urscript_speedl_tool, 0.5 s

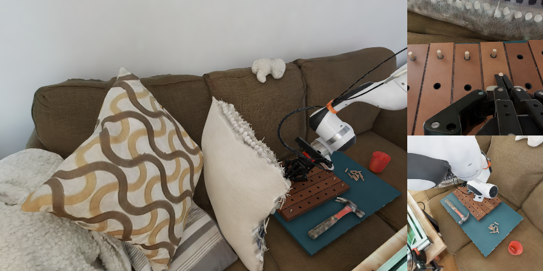R 374 787 741, -73 59 -35, -44 0 90, 4. Camera 880, 3 60 80, 100 -5 0

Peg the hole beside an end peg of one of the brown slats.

speedl(in_tool([-0.011, 0.000, 0.008, 0.00, 0.00, 0.00]), a=5)
rq_move(254)
